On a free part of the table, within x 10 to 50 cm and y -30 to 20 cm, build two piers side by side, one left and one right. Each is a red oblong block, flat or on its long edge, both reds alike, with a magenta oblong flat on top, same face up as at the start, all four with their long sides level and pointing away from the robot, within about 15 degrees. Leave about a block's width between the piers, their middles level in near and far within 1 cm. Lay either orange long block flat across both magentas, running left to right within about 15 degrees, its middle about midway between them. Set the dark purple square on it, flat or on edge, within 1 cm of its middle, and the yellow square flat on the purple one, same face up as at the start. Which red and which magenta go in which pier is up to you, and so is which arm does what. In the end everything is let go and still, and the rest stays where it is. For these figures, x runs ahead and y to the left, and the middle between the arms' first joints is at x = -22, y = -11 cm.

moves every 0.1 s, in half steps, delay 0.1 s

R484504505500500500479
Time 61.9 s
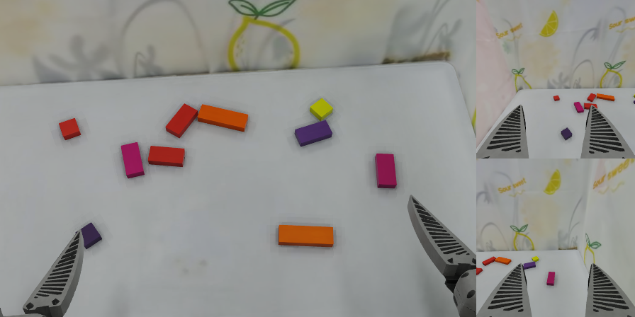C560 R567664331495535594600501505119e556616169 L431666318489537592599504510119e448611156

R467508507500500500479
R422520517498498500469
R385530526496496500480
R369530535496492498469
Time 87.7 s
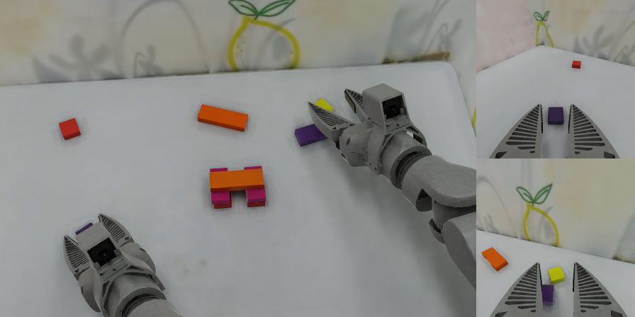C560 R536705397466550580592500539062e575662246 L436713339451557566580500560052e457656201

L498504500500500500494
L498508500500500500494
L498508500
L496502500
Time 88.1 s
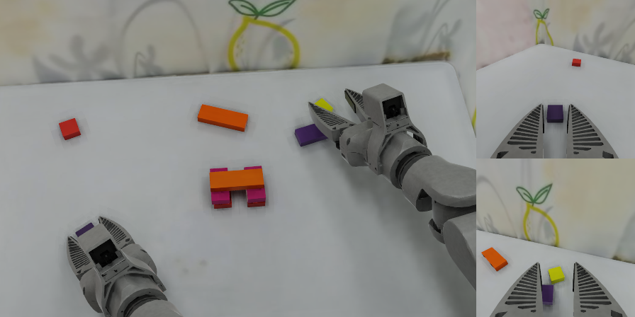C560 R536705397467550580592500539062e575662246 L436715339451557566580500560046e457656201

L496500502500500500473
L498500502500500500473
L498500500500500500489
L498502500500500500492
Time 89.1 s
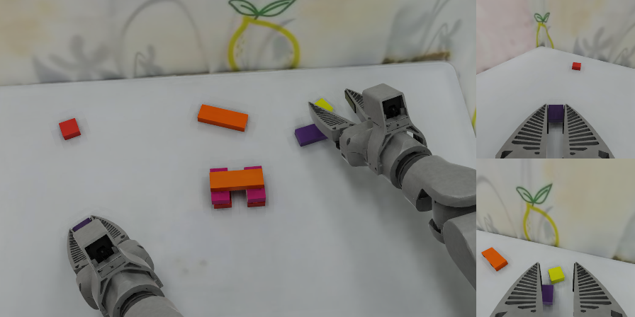C560 R536705397467550580592500539062e575662246 L436709340451557566581500559029e457657201

L590424530500526500490
L621464542500534500490
L638490548500540500490e495512532
L638496550500542502490e493514540
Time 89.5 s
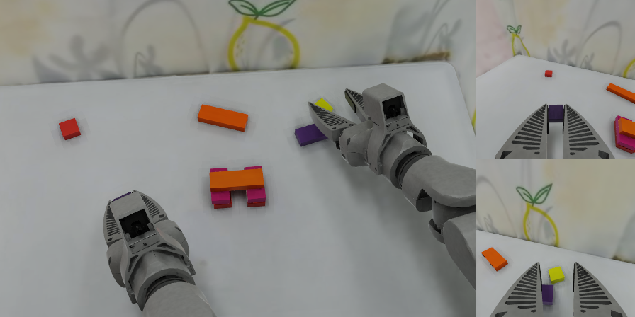C560 R536705397467550580592500539062e575662246 L456697346466558574591499542029e458658205

L642498548500542502490
L640496548500540502490
L622510547502530502490
L606522547502522500490
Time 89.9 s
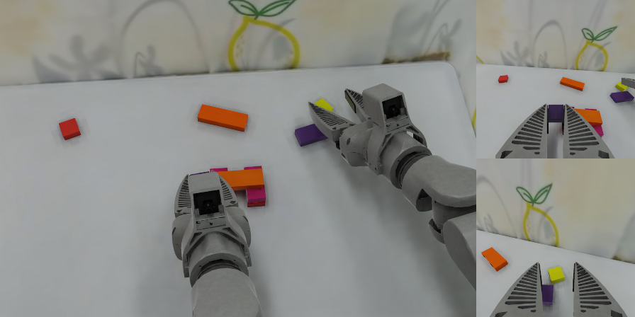C560 R536705397467550580592500539062e575662246 L485698355487558581599500516029e457661215

L562524531500512500490
L527520518
L511512507
L506504503
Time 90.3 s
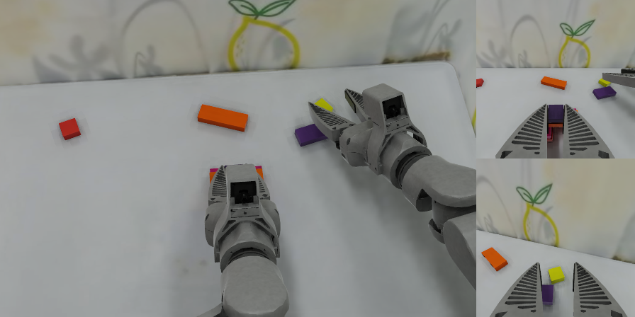C560 R536705397467550580592500539062e575662246 L495702361493558581600501508029e457662221

L504498502
L504498502
L504500500
L504500500
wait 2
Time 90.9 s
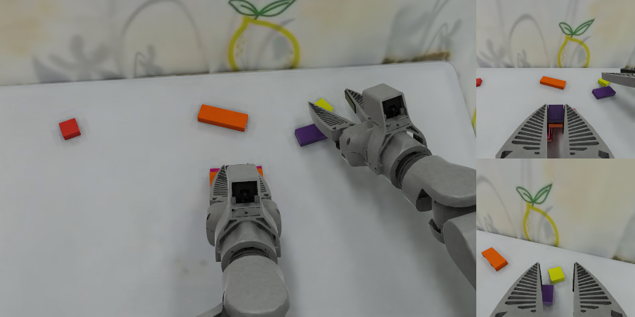C560 R536705397467550580592500539062e575662246 L495702361493558582600500508029e457662222

hold
R495520514 L502504500
R488540527 L502508500
R490546525 L500508500
R492540517 L500506498
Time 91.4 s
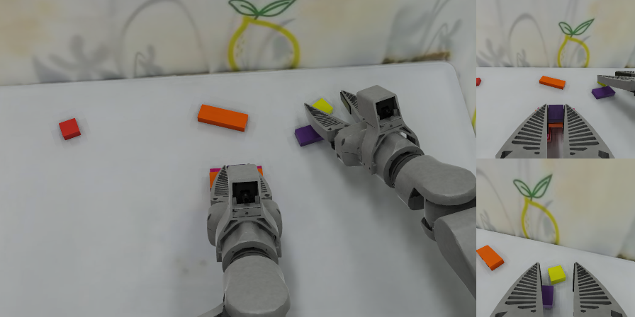C560 R535710400467550580592500539062e574662248 L496703361493557582600500508029e457662222

R495526508 L500504498
R496510502 L500504498
R496502500502498500493 L500504498500500500525
R496502500500498500493 L500504498500500500525e488502505
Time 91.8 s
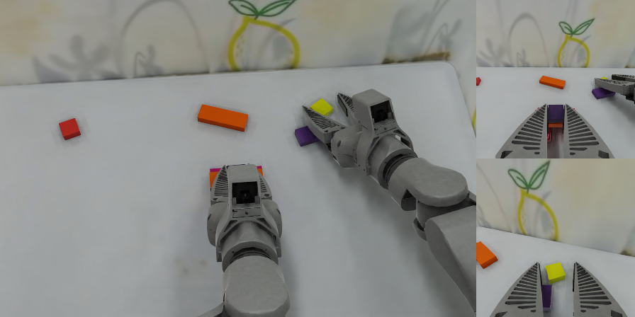C560 R534714401467550580592500538060e573662249 L496703361493557582600500508032e457662222

R496504498500500500462 L500490498500500500517e489502507
R498504496500500500466 L498470500
R498504496500500500485 L473448486
R498504496498500500492 L446436473
